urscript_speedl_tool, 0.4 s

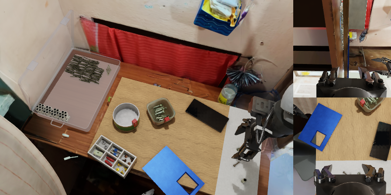R 270 713 248, -16 99 5, 29 1 96, 79. L 15 861 134, 79 0 61, 0 -100 0, 51. Camera 896, 0 86 51, 100 0 0

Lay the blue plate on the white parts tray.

speedl(in_tool([0.000, 0.000, 0.000, 0.00, 0.00, 0.00]), a=5) # right
rq_move(26) # right
speedl(in_tool([0.000, 0.001, 0.086, 0.00, 0.00, 0.00]), a=5) # left
rq_move(106) # left
